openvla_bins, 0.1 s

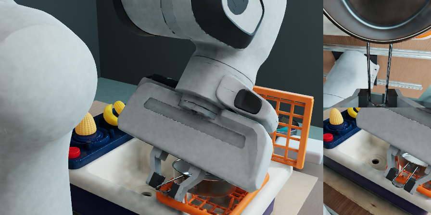R 7 95 473, -44 89 -12, 81 34 -48, 20. Camera 438, 0 -93 -37

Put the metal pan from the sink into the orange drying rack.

128 130 129 128 128 128 0
